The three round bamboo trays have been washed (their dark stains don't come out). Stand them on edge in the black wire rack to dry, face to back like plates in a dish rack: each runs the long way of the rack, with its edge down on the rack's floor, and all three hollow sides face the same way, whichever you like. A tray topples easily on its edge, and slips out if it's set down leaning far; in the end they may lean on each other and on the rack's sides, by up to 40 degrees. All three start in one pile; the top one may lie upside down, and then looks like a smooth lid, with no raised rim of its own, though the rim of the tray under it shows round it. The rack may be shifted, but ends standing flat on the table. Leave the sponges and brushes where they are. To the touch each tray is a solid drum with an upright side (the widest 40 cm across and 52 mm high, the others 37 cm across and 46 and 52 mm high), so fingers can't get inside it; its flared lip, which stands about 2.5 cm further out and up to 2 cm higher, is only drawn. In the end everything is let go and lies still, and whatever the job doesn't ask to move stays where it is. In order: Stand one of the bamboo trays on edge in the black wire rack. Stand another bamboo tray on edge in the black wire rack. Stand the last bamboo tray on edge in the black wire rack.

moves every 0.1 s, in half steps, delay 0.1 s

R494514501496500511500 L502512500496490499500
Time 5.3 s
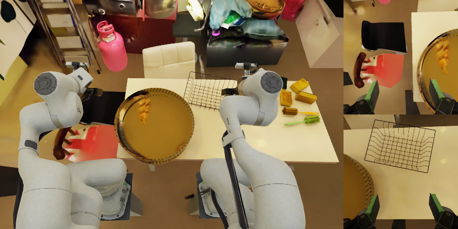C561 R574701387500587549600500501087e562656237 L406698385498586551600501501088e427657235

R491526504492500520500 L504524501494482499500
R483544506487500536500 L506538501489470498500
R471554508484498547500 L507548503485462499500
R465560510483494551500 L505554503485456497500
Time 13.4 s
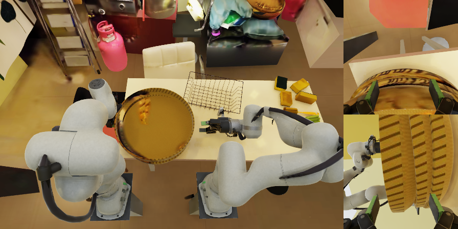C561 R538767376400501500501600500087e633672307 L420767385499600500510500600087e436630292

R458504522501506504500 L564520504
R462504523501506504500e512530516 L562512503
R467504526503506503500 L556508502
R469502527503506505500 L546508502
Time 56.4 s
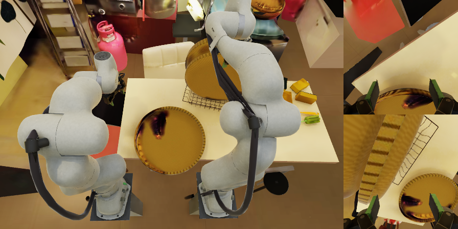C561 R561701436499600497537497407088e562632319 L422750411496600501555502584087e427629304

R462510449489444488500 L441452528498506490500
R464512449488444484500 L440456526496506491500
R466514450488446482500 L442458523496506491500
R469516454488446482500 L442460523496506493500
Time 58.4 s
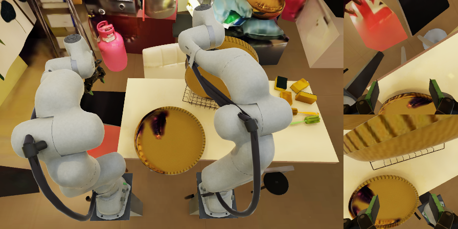C561 R544712428517598490588480457088e557632319 L399733416497600502554500584087e424629304

R510488481500496490500 L489506515495508495500
R508490480500498492500 L489508515497506495500
R506490480499500494500 L493508514497504497500
R504490483 L498508509
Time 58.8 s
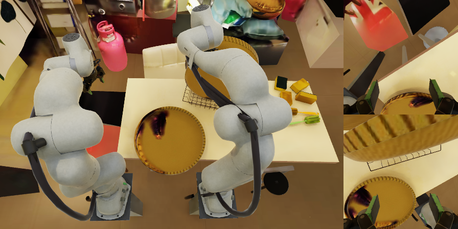C561 R544712428521597490588477459088e557632319 L397733417499600500557501582087e423630306

R503490487 L503504503
R502492491 L504498499
R501496494 L503494497
L505494495
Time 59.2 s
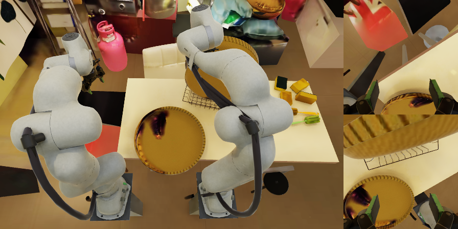C561 R545711426522597490588476459088e557631318 L397735419500600499557501582087e421630308

L505496495
R498504502 L505496495
R499502504 L505496495
R499502504 L505496495
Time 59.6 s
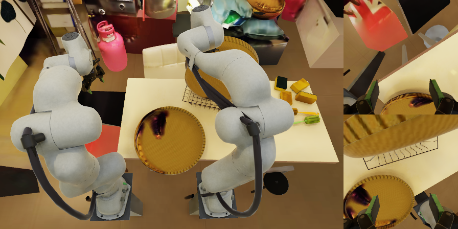C561 R545711425521597489588476459088e558631317 L397734419500600499557501582087e422630308

R499502504 L503496493
R499502504 L503498493
R499502504 L503500493
R499502504 L503502495
R499502504 L503504495
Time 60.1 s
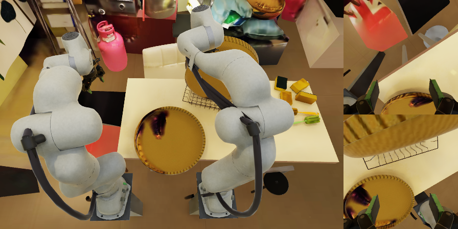C561 R545711425521597489588476459088e558631317 L397734418499600500557501582087e422630307

R499502504 L502504498
R499502504
R499502504
R499502504 L501500504
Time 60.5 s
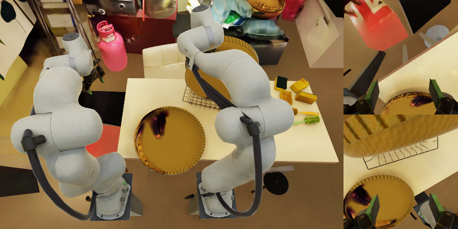C561 R545711426521597490588476459088e557631317 L397734418499600499557501582087e422630307

R499502504 L501500504
R499502504 L501500504
L501500504
R487512497499484494500 L501500504
R475524491495468489500
R464534485494454483500
R459540480494448481500
R460542478494446481500
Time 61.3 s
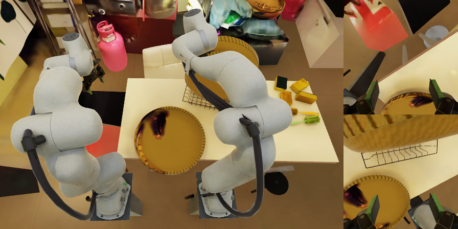C561 R541713425529596492591470471088e556631317 L397734418499600500557501582087e422630307

R466540477493446479500
R470540474495448479500
R471538472497448478500
R470538468499448478500
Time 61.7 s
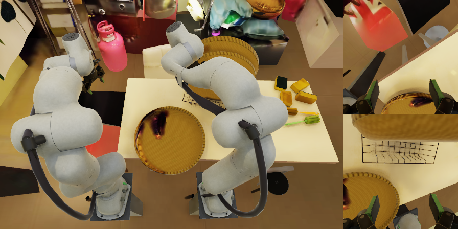C561 R534721422542591501591458498088e554631316 L397734418499600500557501582087e422630307

R473536461499448476500
R474532455501448475500
R477530450503450475500
R478528446506450474500
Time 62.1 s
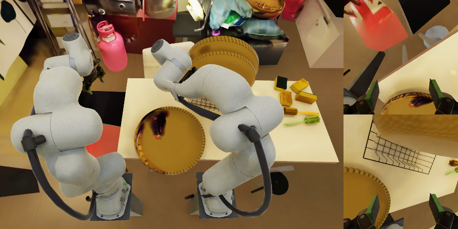C561 R528727419551585512583447517088e552631315 L397734418499600500557501582087e422630307

R481528443508450474500
R482528438510452473500
R483528434513454475500
R482528430517456474500
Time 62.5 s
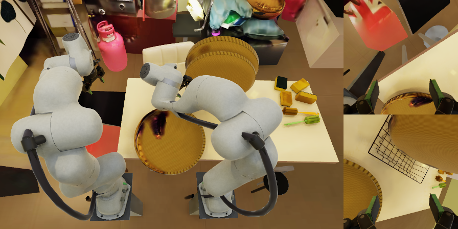C561 R522734413558576529568435535088e551631310 L398734418499600500557501582087e422630307

R484528428519456475500
R485528421521458475500
R486528419523458476500
R490524416524460478500
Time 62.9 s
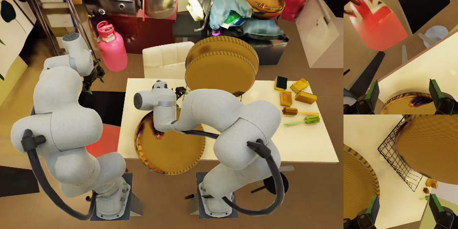C561 R516740404559564549549423542088e551630306 L398734418499600500557501582087e422630307

R489522414526462478500
R493520413526466480500
R495516413526468480500
R499512414529470481500
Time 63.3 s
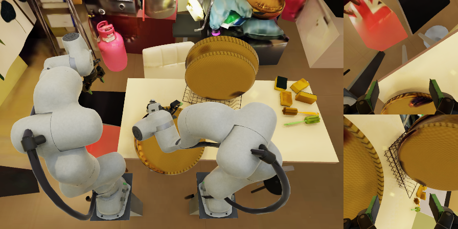C561 R511748390552550569530413540088e550630302 L398734418499600500557501582087e422630307

R500510416529472481500
R500510416529476483500
R498514416527478484500
R494518417526480486500
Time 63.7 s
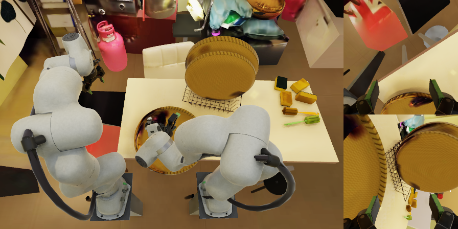C561 R508750376544537582518407532088e547630299 L397734418499600500557501582087e422630307

R492522418526480486500
R494526417524482487500
R495526415524484487500
R497528413522486487500
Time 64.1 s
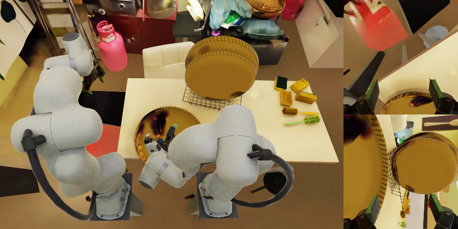C561 R506753365536526590511404524088e541632300 L397734418499600500557501582087e422630307

R500528410520488487500
R500526406518492490500
R501524403518496490500
R503524401516498490500
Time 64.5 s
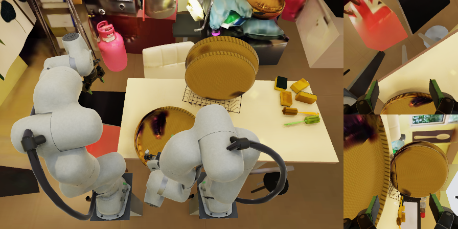C561 R503757351525515596506401514088e528637303 L397734418499600500557501582087e422630307

R504524399516500490500
R506526398514500491500e387574509
R506526400514500491500
R508528400514502491500
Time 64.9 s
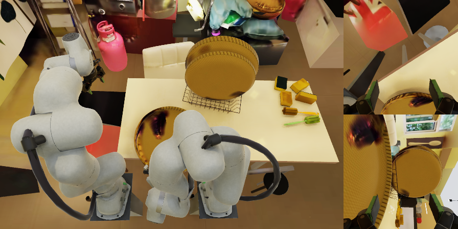C561 R501760339519509598504400509088e516644303 L397734418499600500557501582087e422630307

R509528402514502491500
R509530402514502491500
R507530404514502491500
R508536408513502493500
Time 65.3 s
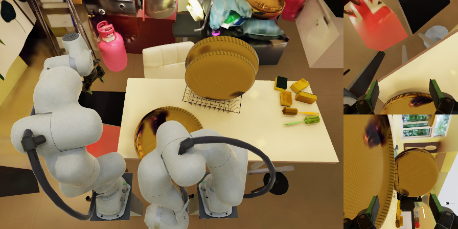C561 R499766323514505599503400504088e502655299 L397734418499600500557501582087e422630307

R508540414513502493500
R506550425511502493500
R506556435511502493500e446590440
R505568456511502493500e451590447
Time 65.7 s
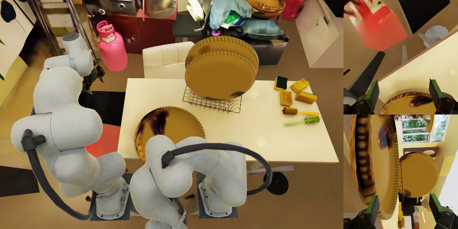C561 R497773312509504599503400504088e494665293 L397734418499600500557501582087e422630307

R503574475509500494500
R502576500509500494500
R500578520505498495500
R502566536503498495500
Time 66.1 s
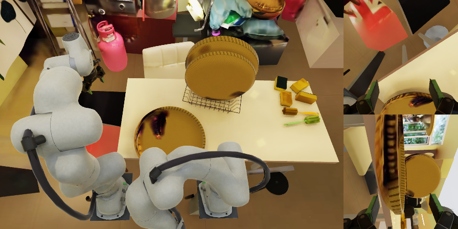C561 R496784308507502600501400502088e489676287 L397734418499600500557501582087e422630307

R504554544503498497500
R506530554
R508514562
R508502564
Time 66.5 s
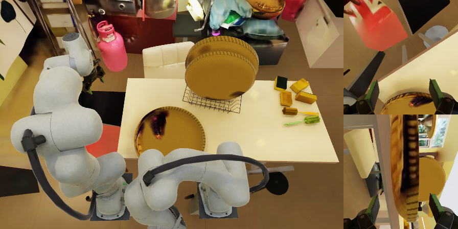C561 R495793313504501600501400501088e486683287 L397734418499600500557501582087e422630307

R512496565
R517492560
R517490548e505480521
R517488541
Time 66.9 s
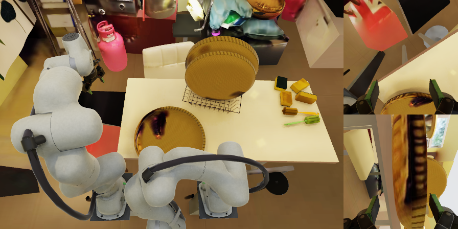C561 R495794320505500600501400500088e485683290 L397734418499600500557501582087e422630307

R514486536
R512482536
R510480537
R511480539
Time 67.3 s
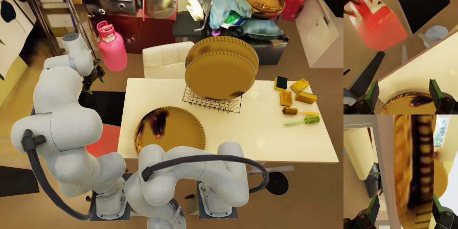C561 R496795323505500600501400500088e485684291 L397734418499600500557501582087e422630307

R511478541
R510478537
R511476530
R510476525
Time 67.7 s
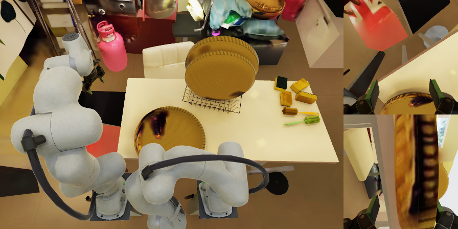C561 R496795325505500600501400500088e485684292 L397734418499600500557501582087e422630307

R509476523
R509476521
R511476520
R508478519
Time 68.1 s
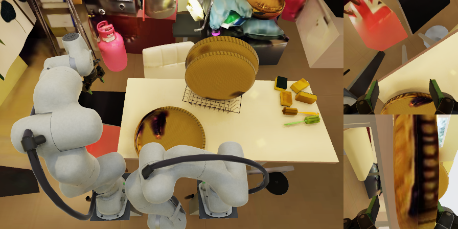C561 R496795326505500600501400500088e485682293 L398734418499600500557501582087e422630307

R505484513
R502490508
hold
R497502497
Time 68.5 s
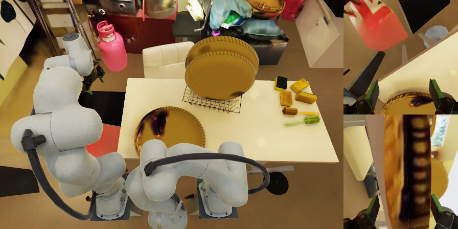C561 R497792329505500600501400500088e487679294 L398734418499600500557501582087e422630307

R497506497
R497506497
R497506497
R499506496
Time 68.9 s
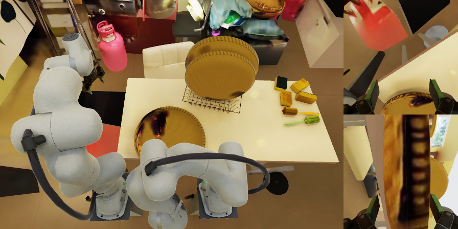C561 R497792329505501600500400501088e487679294 L398734418499600500557501582087e422630307

R499506496
R499506496
R499504496
R499504496
R499504496
R499504496
R499504496
R499504496
R501504496
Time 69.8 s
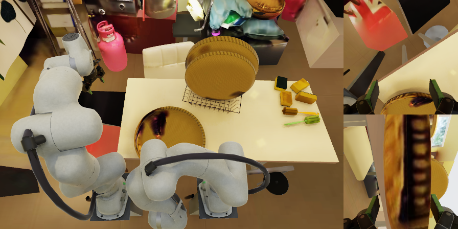C561 R497792329505501600500400501088e487679294 L398734418499600500557501582087e422630307

hold
hold
hold
R500494502
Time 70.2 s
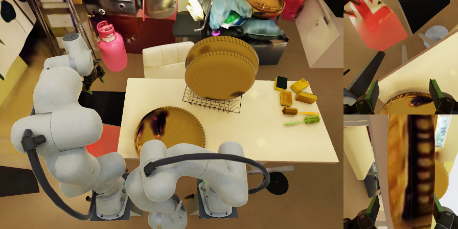C561 R497793328505501600500400501088e486680294 L398734418499600500557501582087e422630307

R500494502
R500494502
R500496502
hold
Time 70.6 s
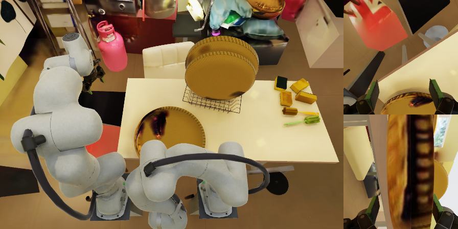C561 R497793328505500600500400500088e486680294 L398734418499600500557501582087e422630307

hold
hold
R500498500500500500460
R500498500500500500460
R500498500500500500460
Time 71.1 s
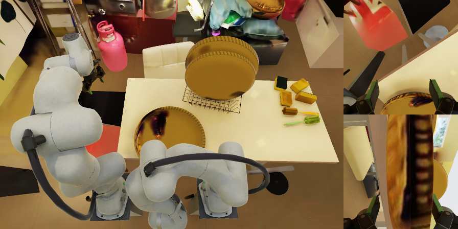C561 R497793328505500600500400500078e486680294 L398734418499600500557501582087e422630307

R500498500500500500460
R500498500500500500460
R500498500500500500460
R500498500500500500460
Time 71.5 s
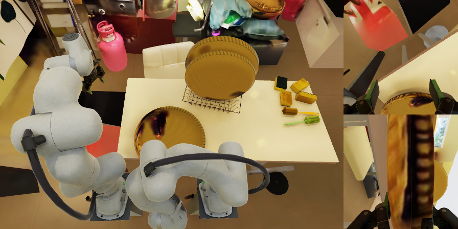C561 R497793328505500600500400500047e486680294 L398734418499600500557501582087e422630307

R500498500500500500460
R500498500
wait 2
R500498500
R500466500494500501490
R500432500488500501490
R502384502480500500490
R505342505472502502490
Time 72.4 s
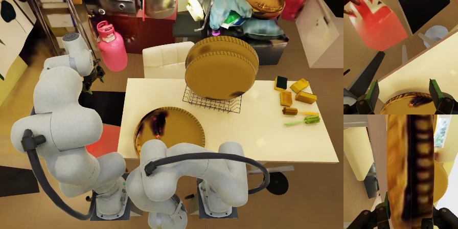C561 R496791327504502600500400502047e488676295 L398734418499600500557501582087e422630307

R511358514478504501490
R507350548476506503490
R502352571474510504490
R495350589466512503490
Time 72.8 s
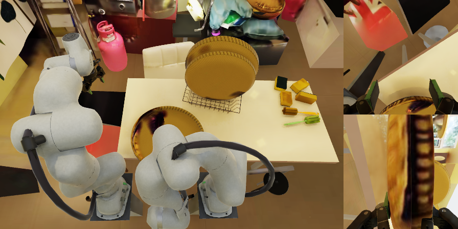C561 R493773327506518598500402518047e509651299 L398734418499600500557501582087e422630307

R500378576474510504490
R495366581473508506490e782390406
R494360583469506507490
R487354587461506509490
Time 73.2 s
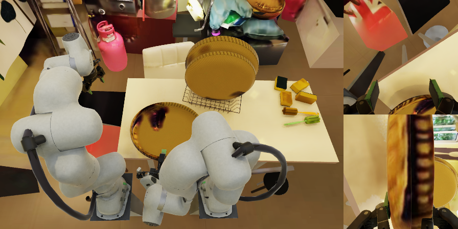C561 R491760337512533594502406533047e535634296 L398734418499600500557501582087e422630307

R489378570472504510490
R490374576470504513490
R493380577466504512490
R491380588456506512490e635528454
